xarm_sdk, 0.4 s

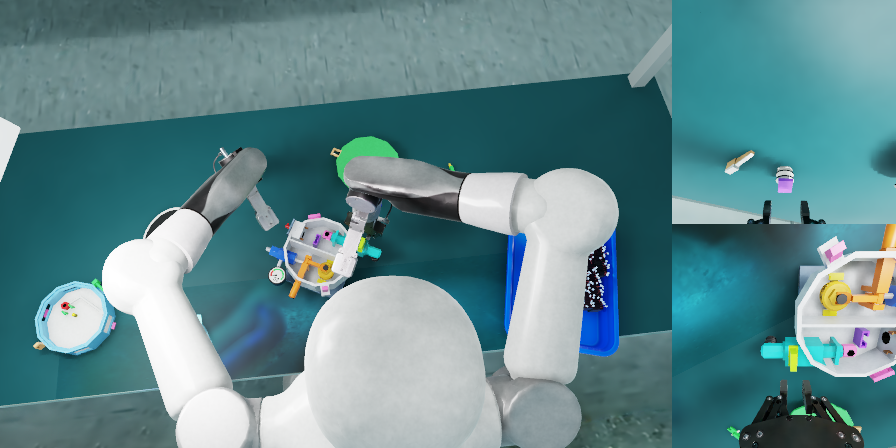R 401 -34 169, 0 0 -100, 45 90 0, 18. L 630 290 75, 42 26 -87, -54 84 -1, 34. Camera 8 51 1260, 36 -2 -93, -9 -100 -1
right.set_servo_cartesian([400.7, -34.1, 168.8, 179.9, 0.3, 153.5])
right.set_gripper_position(217)
left.set_servo_cartesian([630.1, 290.3, 75.1, -179.7, 29.8, -147.2])
left.set_gripper_position(417)

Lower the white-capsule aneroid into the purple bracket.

right.set_servo_cartesian([400.0, -33.8, 168.5, 179.9, 0.2, 153.5])
right.set_gripper_position(218)
left.set_servo_cartesian([633.4, 291.6, 63.0, -179.8, 29.9, -147.5])
left.set_gripper_position(430)
